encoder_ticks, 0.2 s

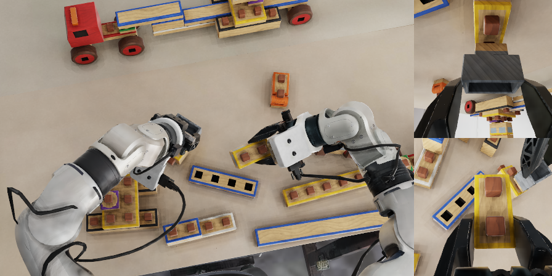R joints -62 -61 53 25 35 -25 72, 310 -93 110, 1 75 -66, 88 30 35, 31. L joints -108 43 -104 15 63 -42 -8, 368 31 87, 39 -30 -87, 63 77 2, 51. Camera 70 17 929, 31 -3 -95, -10 -100 0
1337,1353,2650,2338,2448,1769,2865,31,814,2537,868,2215,2761,1574,1954,51

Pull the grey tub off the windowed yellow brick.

1337,1353,2650,2338,2448,1769,2865,0,818,2542,875,2212,2764,1578,1956,9
